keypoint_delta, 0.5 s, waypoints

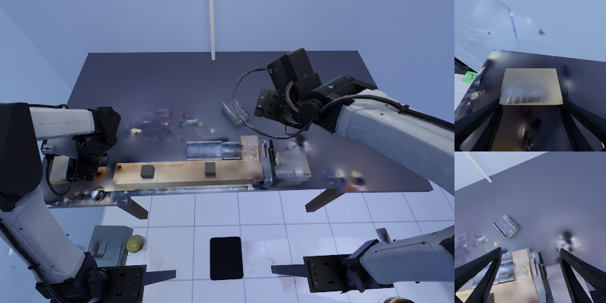R 149 435 371, 1 77 63, 96 17 -22, 91. L -459 592 270, -77 61 -16, -21 0 98, 86. Camera 612, 2 87 49, 100 -2 0

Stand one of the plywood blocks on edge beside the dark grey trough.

R500500500496499501504501499 L506460500517511463498509542
